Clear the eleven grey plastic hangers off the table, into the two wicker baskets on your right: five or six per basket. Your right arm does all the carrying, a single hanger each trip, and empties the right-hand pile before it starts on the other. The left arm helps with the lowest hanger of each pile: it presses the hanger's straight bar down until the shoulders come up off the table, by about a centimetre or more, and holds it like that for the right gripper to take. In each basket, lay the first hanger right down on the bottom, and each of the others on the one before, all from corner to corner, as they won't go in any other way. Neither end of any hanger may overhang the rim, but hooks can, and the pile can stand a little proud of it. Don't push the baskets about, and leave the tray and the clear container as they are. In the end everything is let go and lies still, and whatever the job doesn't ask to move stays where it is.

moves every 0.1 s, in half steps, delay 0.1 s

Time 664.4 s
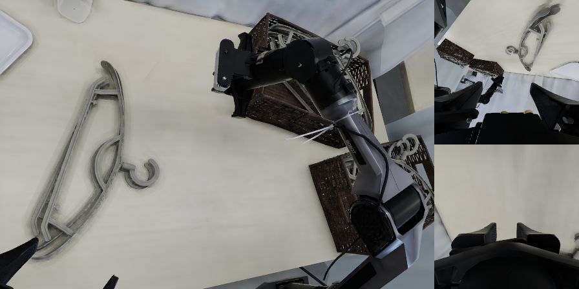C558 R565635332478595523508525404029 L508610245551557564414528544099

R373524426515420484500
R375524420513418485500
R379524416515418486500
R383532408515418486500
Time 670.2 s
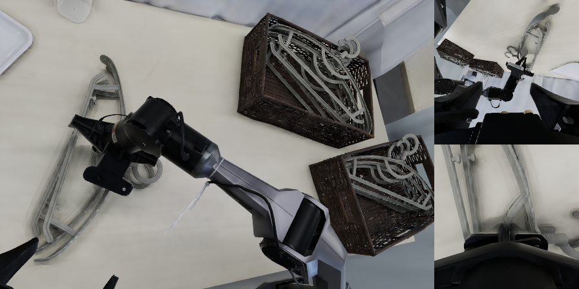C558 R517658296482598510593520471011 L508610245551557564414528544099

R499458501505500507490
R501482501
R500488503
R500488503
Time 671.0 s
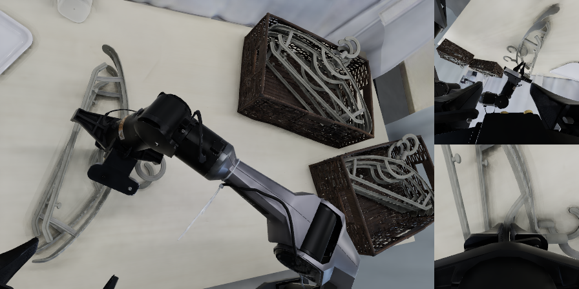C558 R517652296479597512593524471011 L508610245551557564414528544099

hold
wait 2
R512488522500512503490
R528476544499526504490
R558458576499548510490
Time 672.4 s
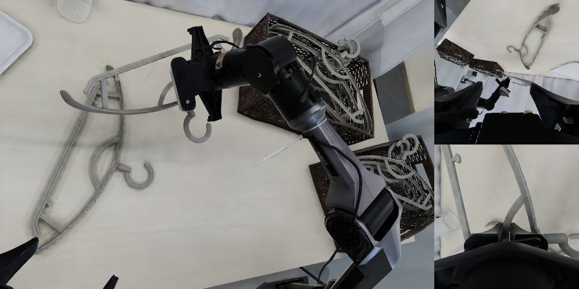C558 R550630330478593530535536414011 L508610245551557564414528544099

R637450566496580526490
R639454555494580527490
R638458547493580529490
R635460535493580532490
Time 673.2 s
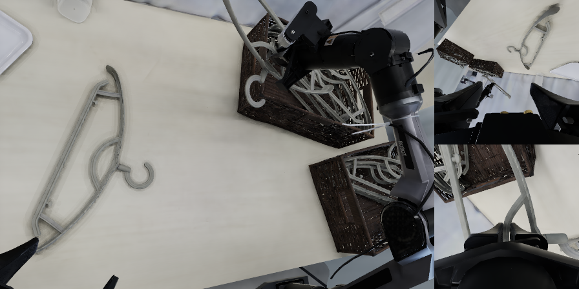C558 R595614346486589543445529422011 L508610245551557564414528544099

R612480501492574541490
R605486497491574543490
R599488498492572544490
R598490496494572546490
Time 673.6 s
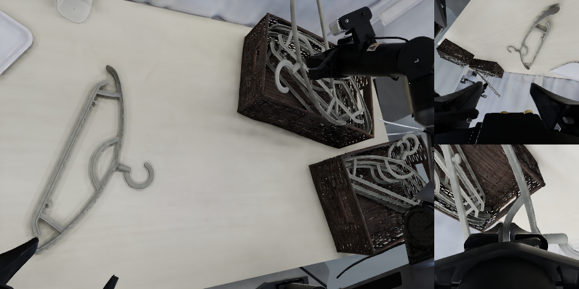C558 R615610346486588545413511452011 L508610245551557564414528544099

R597490493495572547490
R604492492498574547490
R610492491501574544490
R618492491502576542490
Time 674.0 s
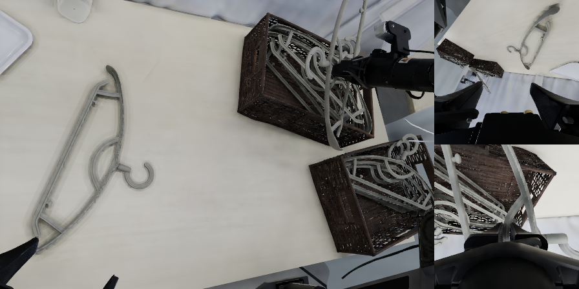C558 R632608343485586548401488491011 L508610245551557564414528544099

R624494488505576539490
R628494481508576539490
R630494475509576538490
R631494468511576539490
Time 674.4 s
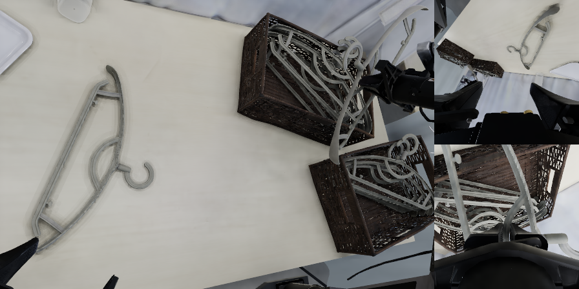C558 R652607340489583554411468532011 L508610245551557564414528544099

R631494465512576538490
R631496456513578536490
R631496451515578535490
R630498442517578534490
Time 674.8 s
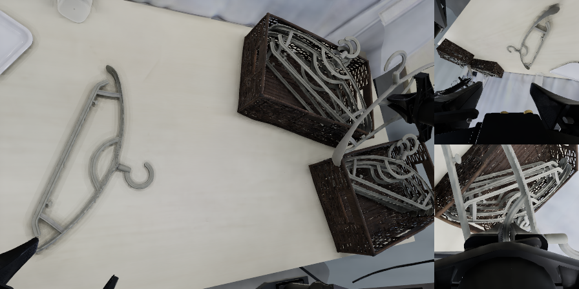C558 R674607332498580560440451563011 L508610245551557564414528544099

R631500435517578534490
R633506421517578532490
R635512409516578528490
R625522403512572522490
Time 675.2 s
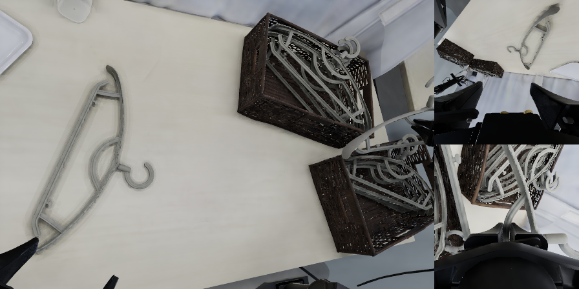C558 R695607320511576564482438577011 L508610245551557564414528544099

R614530401508566515490
R588530417505550510490
R566526433502536504490
R540516461500520500490
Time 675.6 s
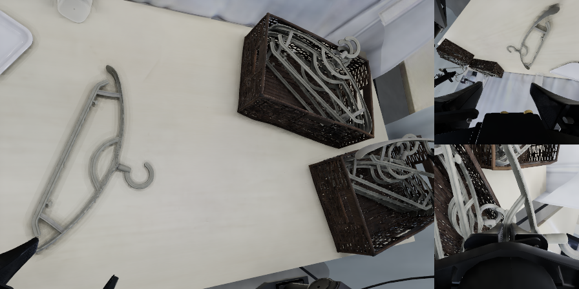C558 R711612305525576560514436575011 L508610245551557564414528544099

R523508480499510499490
R512504492
R510502495
R510502495
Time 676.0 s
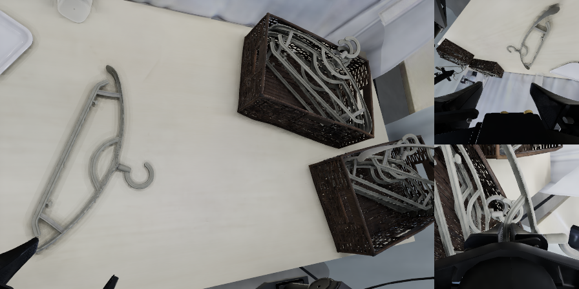C558 R713613302528576558519436575011 L508610245551557564414528544099

R510502495
R508502497
R507502498
R504502498
R501504499
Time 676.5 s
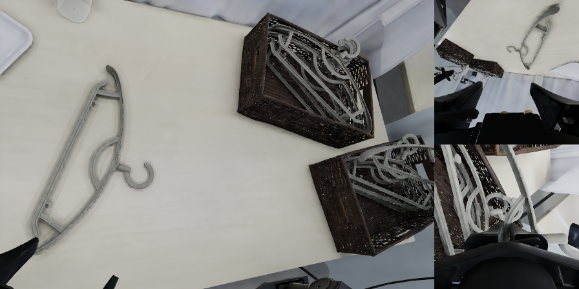C558 R714612301529576558519436574011 L508610245551557564414528544099

R501504499
hold
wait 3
R500514500
R499526499501500501490
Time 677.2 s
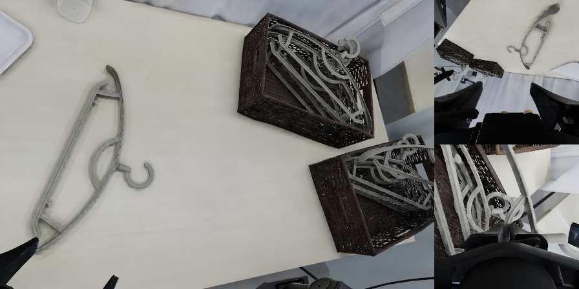C558 R715613301529576558519436574011 L508610245551557564414528544099

R493546499499500501490
R486558504496500504490
R488562508489502512490
R492564512485502519490
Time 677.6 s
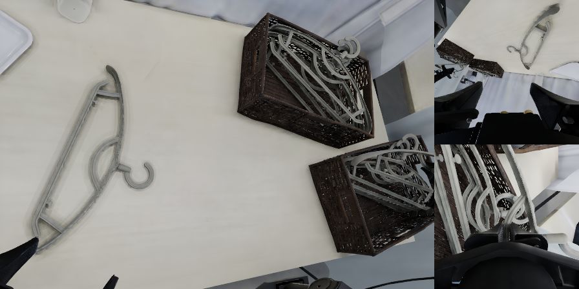C558 R714620299529578556521438575011 L508610245551557564414528544099

R496560513482502526490
R501554511479502529490
R503548503476498530490
R506546497475494531490
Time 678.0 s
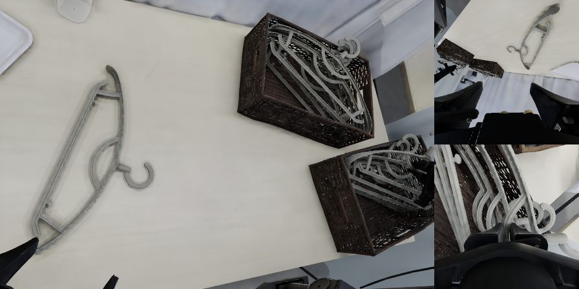C558 R715630301520586547531449580011 L508610245551557564414528544099

R501548490476492524490
R499550486480494517490
R498548487488496508490
R498546493493498502490
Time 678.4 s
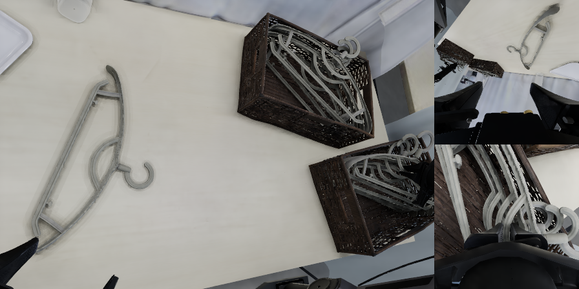C558 R716636300509592538532461586011 L508610245551557564414528544099

R497540494494500500490
R497534494
R498526496494500503520
R498524496496500504520
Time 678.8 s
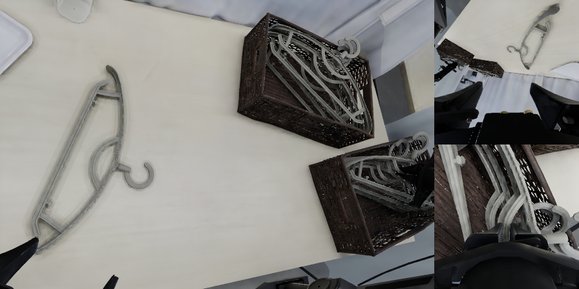C558 R716639300509593537531462587013 L508610245551557564414528544099

R498522496496500504514
R497510497
hold
R499496499
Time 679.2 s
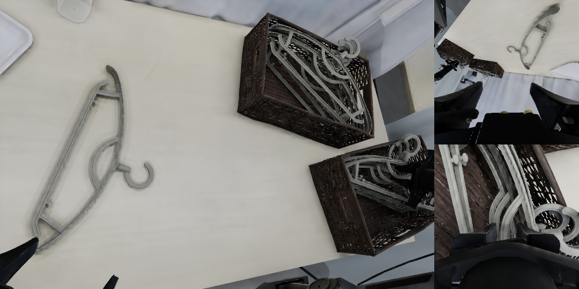C558 R716642299508593535532464588029 L508610245551557564414528544099

R497496500
hold
hold
hold
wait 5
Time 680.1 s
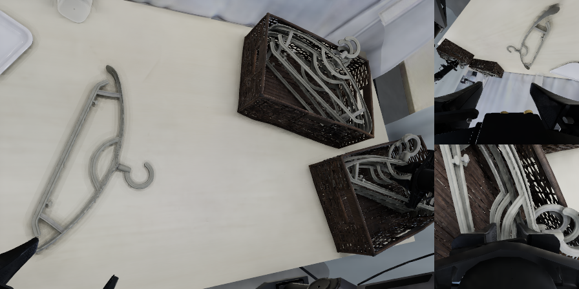C558 R716642299507593535532465588029 L508610245551557564414528544099

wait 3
R498470493
R496442483
R499400486503498494500
R504370490504498490500
R493376534506476478500
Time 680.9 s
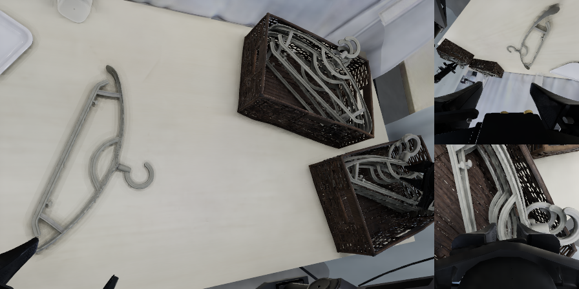C558 R715632298508593535530464588029 L508610245551557564414528544099

R478394575508456467500
R449434602504434466500
R425462613500424467500
R409484607496420469500
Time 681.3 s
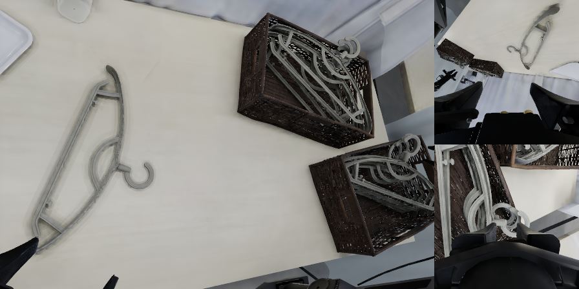C558 R712614309515589543503457590029 L508610245551557564414528544099

R403500601494418471500
R396512595493418472500
R391516591494418473500
R386518585494418473500
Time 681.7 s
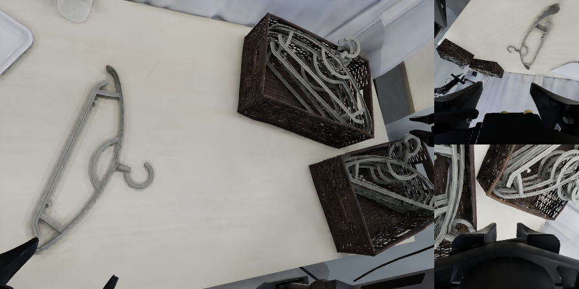C558 R695612325508588546456461581029 L508610245551557564414528544099

R381520581496418475500
R375520573497418473500
R370522566497418473500
R367524558499416475500
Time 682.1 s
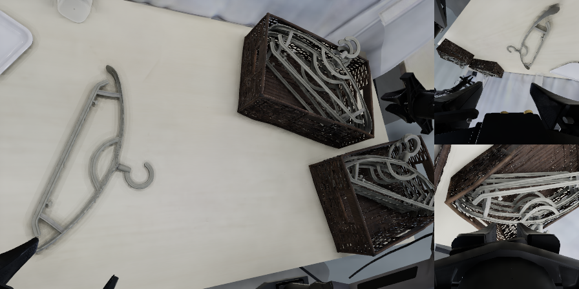C558 R674614338499589546420471553029 L508610245551557564414528544099

R364524552500416476500
R361526544500416476500
R358526539500418476500
R354526530503418476500
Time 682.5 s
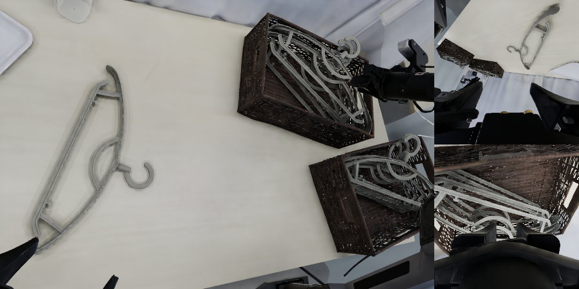C558 R652617346490589544402484510029 L508610245551557564414528544099

R353528523504418477500
R352528515506416478500
R353528511507416480500
R353528502509416478500
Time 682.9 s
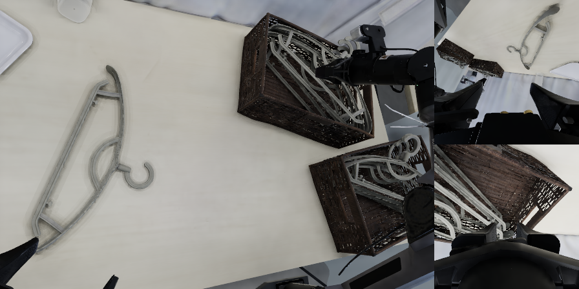C558 R627620349481590539407496464029 L508610245551557564414528544099

R351528495510418480500
R348528487512416481500 L508508515502494510460
R350528481512416481500 L513516530504486520460
R351528474513418482500 L517540559502478534460
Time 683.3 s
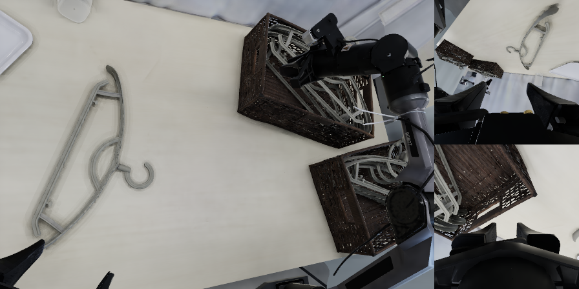C558 R603623347474591532433507426029 L508611246549559565413525543075

R351528468513418485500 L517558583501470544460
R353530460513418485500 L505586596493472547460
R356530454515416486500 L494604597484474548473
R360532444515416486500 L472618588478476542489
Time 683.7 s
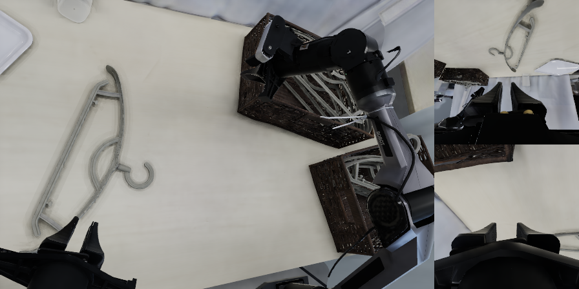C558 R579627340468592525475517405029 L509621259520569569403503526015

R361534437514416488500 L459624579475480540500
R363536428515416489500 L447628562472490537500
R364538421514416491500 L440632551471498536500
R369544412514416491500 L453614531476512532500
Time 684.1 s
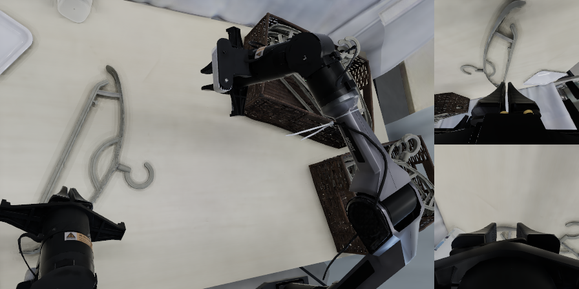C558 R557631329465592516523525406029 L502643272494581558403482515007

R370548405512416492500 L470596516483524531500
R373558399511418494500 L486562506492516517500
R374566398512418495500 L493540502499504504500
R383580406511428497500 L496520499
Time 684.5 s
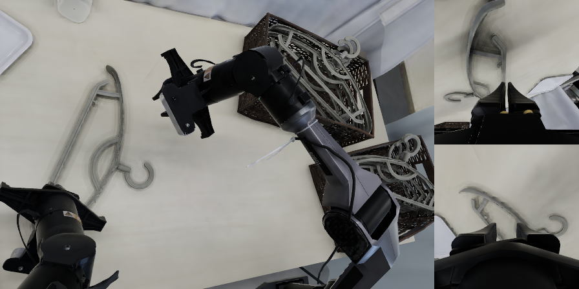C558 R537638313465594505564528429029 L498657275488585552408471526007

R391590418510438501500 L497510497
R418586448506460503500 L496506496
R440578471503478503500 L496506496
R466548490500492503500 L494506497
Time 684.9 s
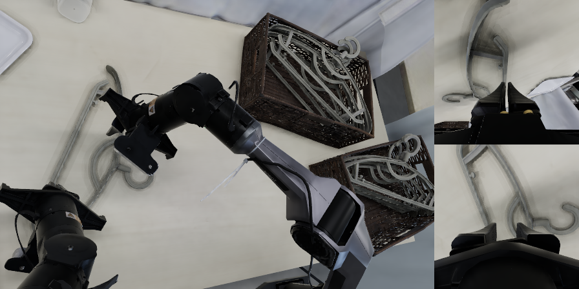C558 R521652299466594498584529455029 L498658275488584552407472525007

R480524498 L494506497
R487508499 L496504496
R490504499 L497502497
R490506499
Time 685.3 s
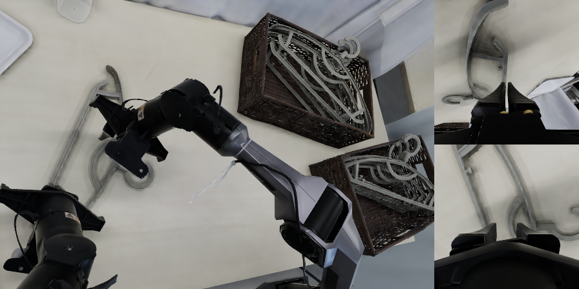C558 R520656299467594497585529456029 L498659275488585552408471525007

R491506498
R493506499
R496506499
R499504499
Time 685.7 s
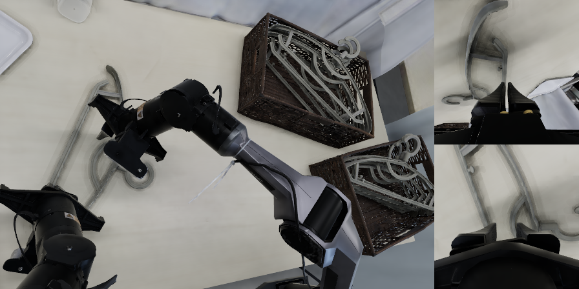C558 R519656299465594497585530456029 L498659275488585552408471525007

hold
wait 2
R498504496501496499493 L499512501
R495506493501492499492 L499524501500496500500
R492510490501488496500 L499528501
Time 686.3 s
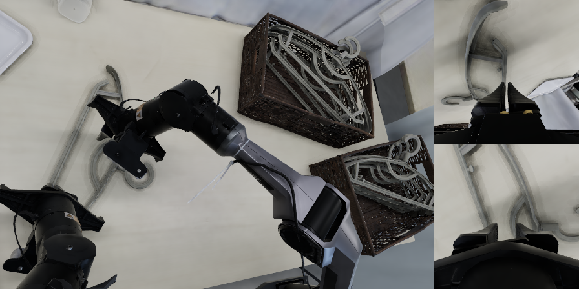C558 R518657299465594497585530457025 L497660275487585552407471525007

R491512486503484494500 L501526501
R492512485501484493500 L501520501
R496512483502484491500 L500518503
R502510489501488493500 L499514501
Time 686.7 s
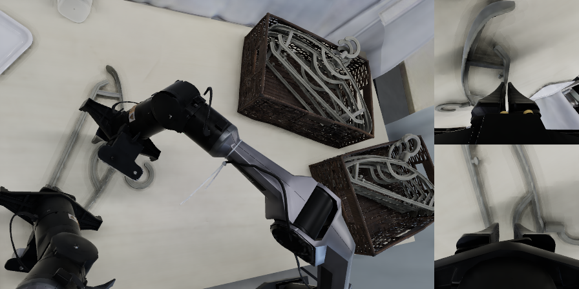C558 R516658298466594496588531463022 L497664275486585551407471523007

R505506494501492493500 L496512502
R507504495500496494500 L496512499
R507502498 L497512497
R506502497 L498512496
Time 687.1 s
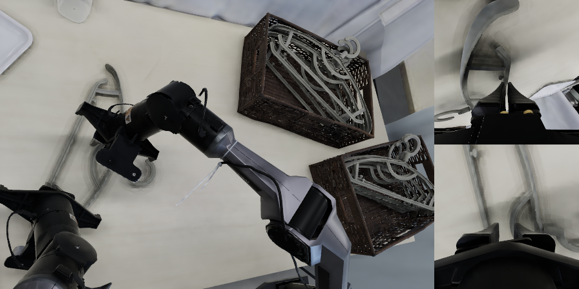C558 R515659297467594495589530466022 L496664276487584553407471523007

R506502497 L498512493
R506502497 L500512492
R504500498 L500510492
L500508492
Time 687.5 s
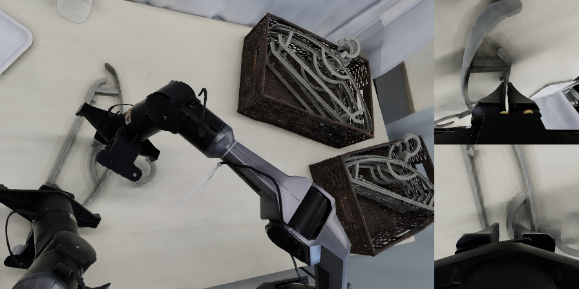C558 R516659297468595495590528467022 L496665276487584553407471523007

L500506494
L500506494
L498504496
L498504496
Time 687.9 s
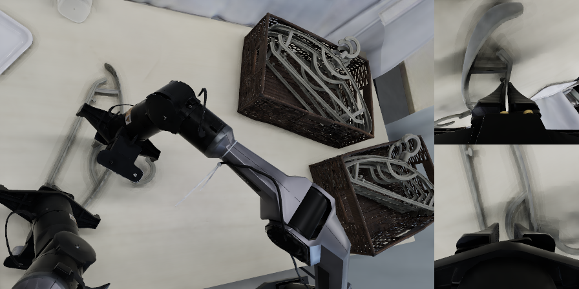C558 R516659297469595495590528467022 L496665276487584552407471523007

L498504496
L500502497
hold
hold
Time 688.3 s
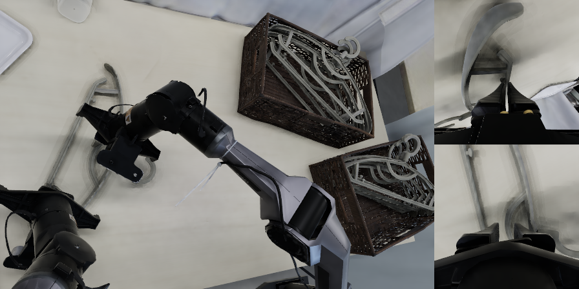C558 R516659297469595495590528467022 L496666276487584552407471523007

hold
hold
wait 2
R499512501501502496500
R494522503502502491500
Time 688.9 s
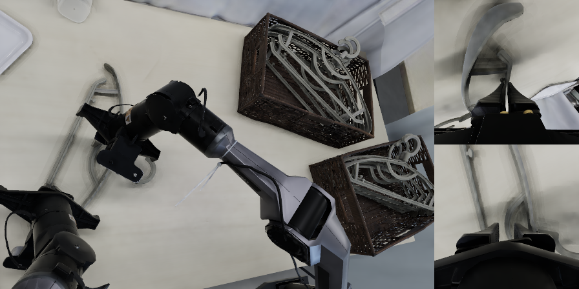C558 R516659297469595495590528467022 L496666276487584552407471524007

R496528502502504491500
R496530499502504491500
R499526499500502494500
R494522500
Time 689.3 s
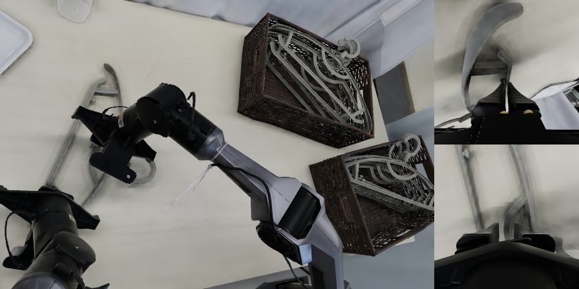C558 R515663297473596497591524467022 L496666276487584552407471524007

R496520502
R496518499
R496518499
R494516500
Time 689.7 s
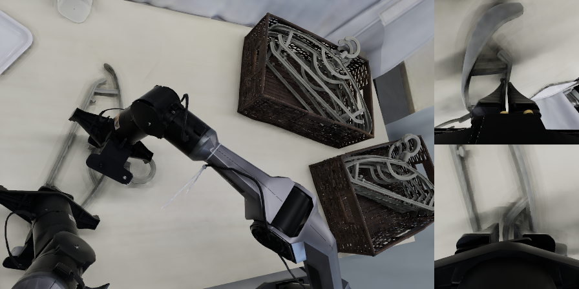C558 R515666297474596496592523467022 L496666276487584552407471524007

R494510500
R497506500
hold
hold
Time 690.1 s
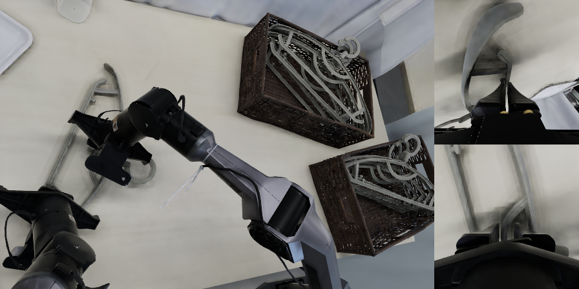C558 R515667297475597496592523467022 L496666276487584552407471524007

hold
hold
hold
hold
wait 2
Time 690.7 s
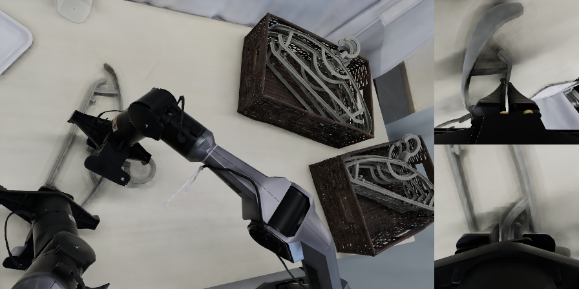C558 R515668297474597496591523467022 L496666276487584552407471524007

hold
R499498501500500500478
R500498500500500500478
R501500499500500500488
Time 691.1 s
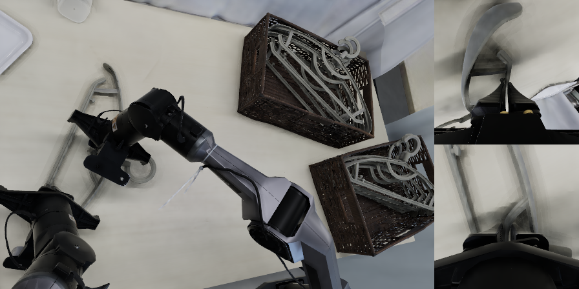C558 R514668297474596496591523465012 L496666276487584552407471524007

R500500500501496499489
R501500499501496499489
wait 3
L500488500
L501476501
R500488500 L501444496
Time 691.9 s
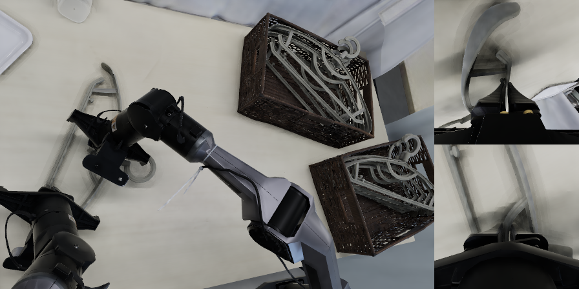C558 R514668297473596497591524465011 L496666275487585551407472524007

R504476504 L501412496
R509462505500504503490 L504386496514496505500
R507450507502506507490 L508380488517494508500
R502424510505508512490 L510386482519492506500
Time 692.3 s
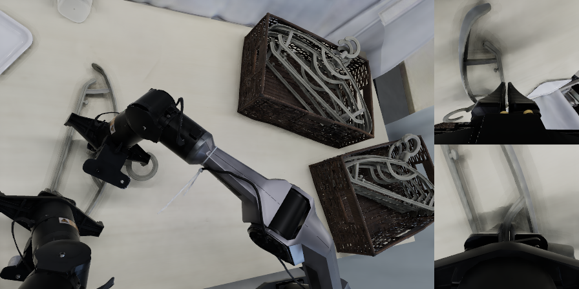C558 R514665295475597496593523470011 L497655272488585551407472523007

R499410510506510514490 L509394481519490506500
R498432511503510511490 L505416486514492505500
R499460510500510508490 L502434491511492502500
R500486508497510503490 L500456500507494501500
